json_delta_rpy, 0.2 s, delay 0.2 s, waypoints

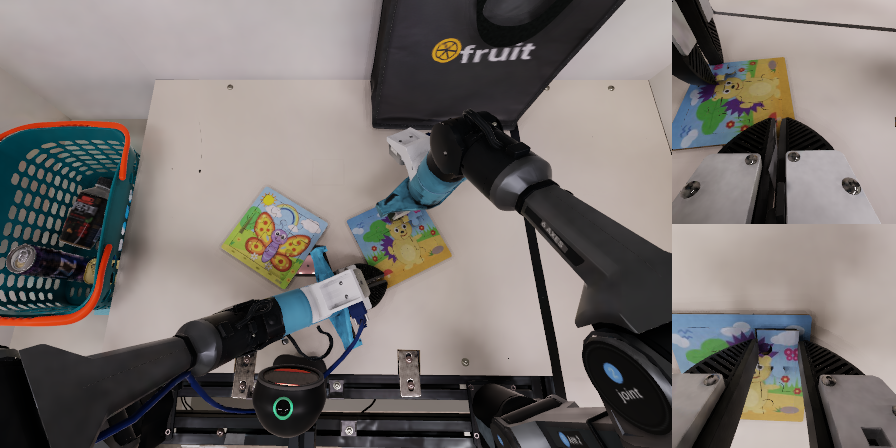R 338 -160 20, 2 5 -100, 44 -90 -4, 37. L 201 -95 21, 32 -80 -50, -93 -36 -2, 4. Camera 143 -26 585, 28 1 -96, 1 -100 -1

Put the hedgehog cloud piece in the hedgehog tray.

{"right": {"position": {"x": 0.4, "y": -2.0, "z": 5.6}, "rotation": {"roll": -0.2, "pitch": 0.2, "yaw": 0.6}, "grip": 0.35}, "left": {"position": {"x": -5.9, "y": 13.8, "z": -25.9}, "rotation": {"roll": 4.5, "pitch": 2.8, "yaw": 0.6}}}
